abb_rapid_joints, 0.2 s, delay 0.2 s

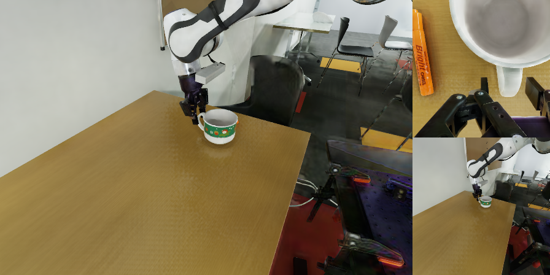R joints -32 62 14 -67 -16 113 -2, 630 -276 58, -24 6 -97, 26 96 0, 46. Camera 424 400 493, 21 -78 -59, -96 -27 2
MoveAbsJ [-32.1,61.8,13.7,-66.7,-15.9,113.0,-1.7], vmax, fine, tool0;
g_MoveTo 46.2;

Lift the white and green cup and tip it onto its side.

MoveAbsJ [-32.2,61.8,13.7,-66.9,-15.9,113.2,-1.4], vmax, fine, tool0;
g_MoveTo 41.9;
